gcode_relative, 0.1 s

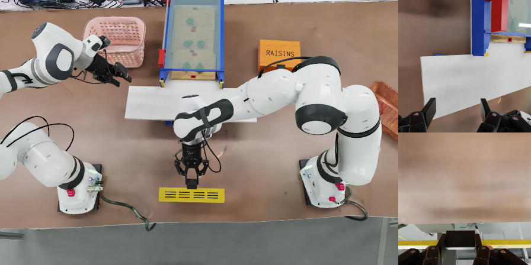R -42 36 99, -75 2 -67, -4 -100 1, 41. L 329 300 268, -3 -53 -85, -5 -85 53, 66. Camera -304 -4 1267, 38 1 -93, -2 -100 -1

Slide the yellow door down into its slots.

T1 G91 G1 X0.0 Y0.0 Z0.0 A0.0 B0.0 C0.0 S1.0
T2 G91 G1 X0.0 Y0.0 Z0.0 A0.0 B0.0 C0.0 S65.4
